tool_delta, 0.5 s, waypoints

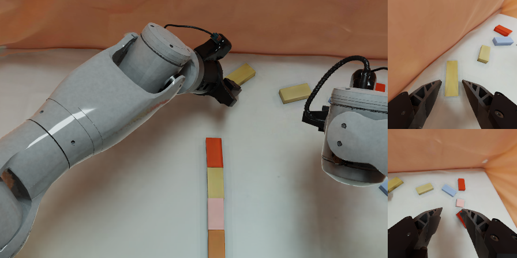R 259 685 368, 29 81 51, 94 -15 -29, 42. L 64 765 508, 50 76 40, 62 0 -78, 43. Camera 793, 0 89 46, 100 0 0

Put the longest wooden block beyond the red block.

R500500500500500500501 L498498517500500500501
